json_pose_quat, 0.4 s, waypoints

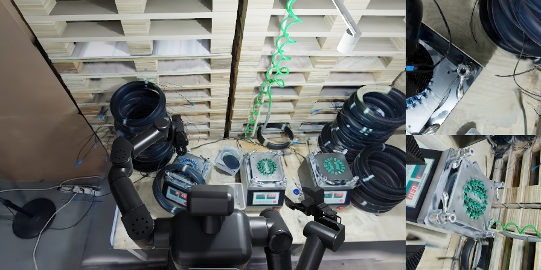R 264 -439 331, 75 31 -58, 37 -93 -2, 105. L 507 141 326, 0 1 -100, 20 -98 -1, 5. Camera -197 29 1518, 57 -1 -82, -1 -100 0
{"right": {"position": [0.264, -0.439, 0.331], "rotation": [0.094, -0.872, -0.166, -0.450], "gripper": 0.105}, "left": {"position": [0.507, 0.141, 0.326], "rotation": [0.004, -0.995, -0.100, 0.002], "gripper": 0.005}}

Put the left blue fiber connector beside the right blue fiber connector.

{"left": {"position": [0.506, 0.140, 0.328], "rotation": [0.002, -0.995, -0.099, 0.000], "gripper": 0.000}}
